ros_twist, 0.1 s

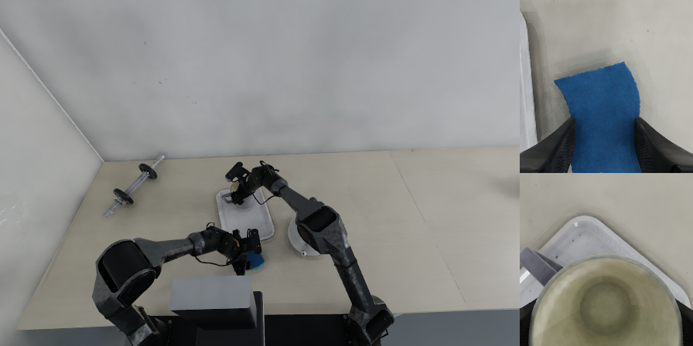R 471 54 78, 30 40 -87, 81 -59 1, 88. L 211 31 38, 6 -30 -95, -99 -15 -2, 49. Camera -83 -31 887, 62 1 -78, -2 -100 -3

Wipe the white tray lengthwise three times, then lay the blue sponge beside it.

right_twist: {linear: {x: 0.003, y: -0.002, z: 0.001}, angular: {x: 0.00, y: 0.00, z: 0.00}}
right_gripper: {position: 0.046}
left_twist: {linear: {x: -0.001, y: 0.002, z: -0.022}, angular: {x: 0.00, y: 0.00, z: 0.00}}
left_gripper: {position: 0.048}
